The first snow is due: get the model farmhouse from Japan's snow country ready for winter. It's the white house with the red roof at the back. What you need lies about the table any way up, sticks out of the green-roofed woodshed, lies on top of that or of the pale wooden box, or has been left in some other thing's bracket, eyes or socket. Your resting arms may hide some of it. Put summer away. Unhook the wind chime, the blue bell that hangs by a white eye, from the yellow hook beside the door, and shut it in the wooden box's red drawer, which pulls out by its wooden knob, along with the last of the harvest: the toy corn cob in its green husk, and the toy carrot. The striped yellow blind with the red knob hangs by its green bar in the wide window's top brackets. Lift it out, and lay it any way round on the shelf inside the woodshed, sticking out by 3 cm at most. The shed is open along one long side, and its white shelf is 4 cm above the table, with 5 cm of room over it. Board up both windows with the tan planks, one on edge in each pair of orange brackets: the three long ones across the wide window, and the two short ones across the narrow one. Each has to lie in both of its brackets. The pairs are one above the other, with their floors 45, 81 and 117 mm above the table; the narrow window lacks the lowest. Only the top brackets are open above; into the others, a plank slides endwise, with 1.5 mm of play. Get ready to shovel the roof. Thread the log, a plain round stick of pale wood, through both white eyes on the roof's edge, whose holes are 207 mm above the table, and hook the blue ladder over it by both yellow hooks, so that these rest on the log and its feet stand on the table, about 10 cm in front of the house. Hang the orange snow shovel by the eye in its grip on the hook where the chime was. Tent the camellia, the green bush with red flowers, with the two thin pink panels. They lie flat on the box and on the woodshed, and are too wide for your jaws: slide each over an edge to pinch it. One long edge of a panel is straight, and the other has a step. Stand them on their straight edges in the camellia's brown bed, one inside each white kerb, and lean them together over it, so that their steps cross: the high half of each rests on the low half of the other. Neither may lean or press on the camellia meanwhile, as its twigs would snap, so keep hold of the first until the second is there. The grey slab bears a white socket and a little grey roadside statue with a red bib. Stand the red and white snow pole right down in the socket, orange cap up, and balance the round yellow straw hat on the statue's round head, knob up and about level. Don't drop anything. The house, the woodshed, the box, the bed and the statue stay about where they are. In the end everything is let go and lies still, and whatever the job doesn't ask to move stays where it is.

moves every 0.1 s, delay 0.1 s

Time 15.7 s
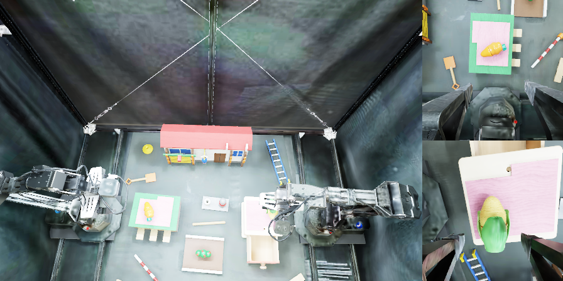C564 R570769311499600499599501483064 L432731309546589498498499400064

hold
R499509501
R497518502501500501500
R498521502
R498520501
R499515501
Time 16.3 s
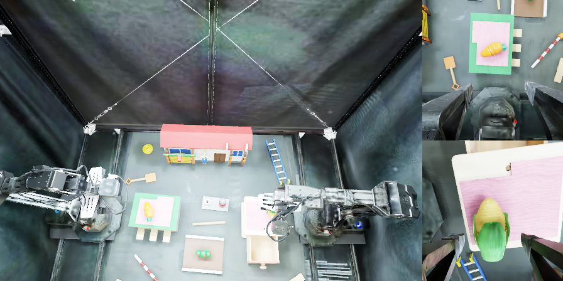C564 R569775311498600500599502483064 L432731309546589498498499400064

R499512500
R500507500
R501503500
R501501500500500500492
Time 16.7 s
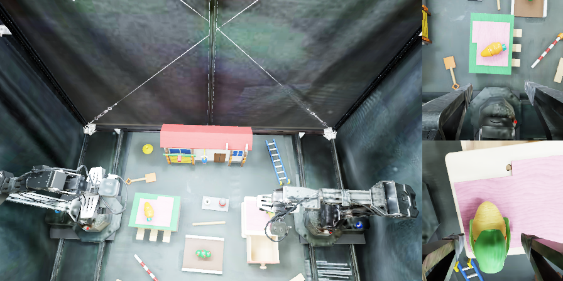C564 R569778311498600500599502483064 L432731309546589498498499400064

R501501500500500500492
R500500500500500500484
R500500500500500500484
R500500500500500500484
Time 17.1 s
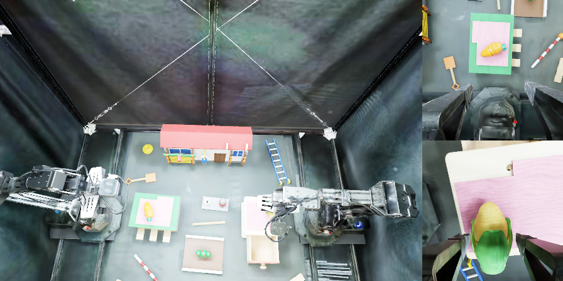C564 R569778311498600500599502483047 L432731309546589498498499400064

R500500500500500500484
R500500500500500500484
R500500500500500500492
R500500500500500500492
